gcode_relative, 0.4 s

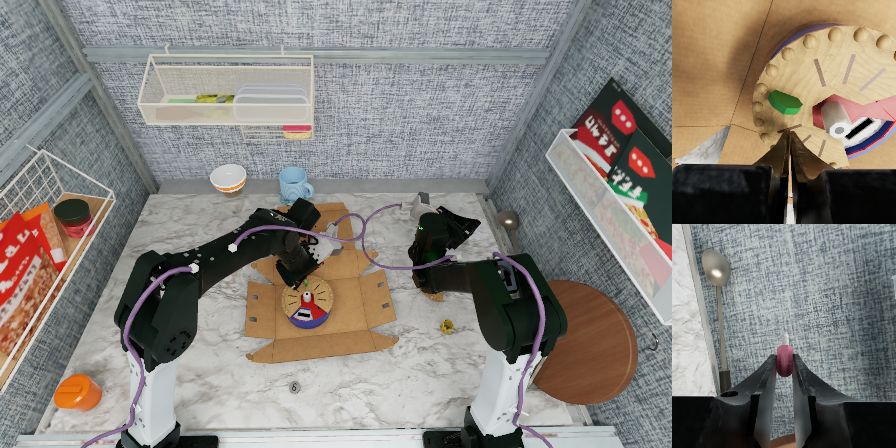R 463 -381 178, 71 -71 -3, -16 -20 97, 13. L 349 64 76, 13 -25 -96, -86 -51 2, 0. Camera -76 -17 806, 65 -2 -76, -2 -100 1

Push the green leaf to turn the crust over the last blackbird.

T1 G91 G1 X0.0 Y0.0 Z0.0 A0.0 B0.0 C0.0 S0.0
T2 G91 G1 X1.1 Y-1.4 Z-6.0
